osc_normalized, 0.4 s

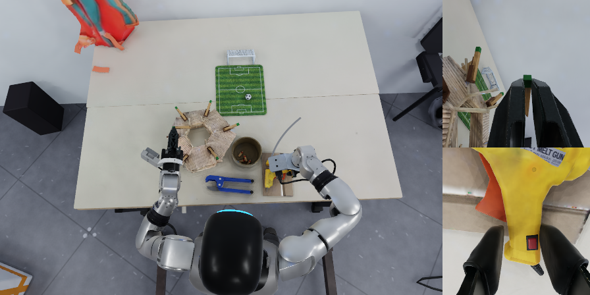R 291 -183 30, -2 11 -99, 98 19 0, 29. L 340 198 208, 100 5 3, -2 -23 97, 6. Camera 26 35 998, 32 2 -95, 6 -100 0

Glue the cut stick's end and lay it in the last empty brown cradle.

[0.002, 0.002, -0.030, 0.000, 0.000, 0.000, 0.67, -0.002, 0.090, -0.102, 0.013, 0.032, -0.005, 1.00]
